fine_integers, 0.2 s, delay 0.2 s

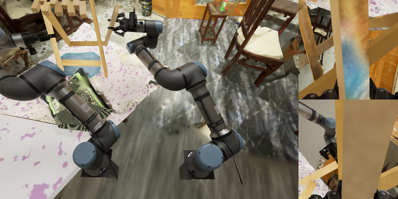R 725 240 443, 1 100 5, 81 -4 59, 43. L 728 633 366, 58 -78 -22, 74 62 -27, 45. Camera -169 -28 1008, 53 2 -85, 2 -100 -1
72473,23952,44260,-8302,-16003,-17032,4294,72826,63283,36564,6011,17795,-8598,4500

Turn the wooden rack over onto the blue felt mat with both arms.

72450,24395,43921,-8306,-16059,-17133,245,72998,63643,35759,6019,17786,-8610,442
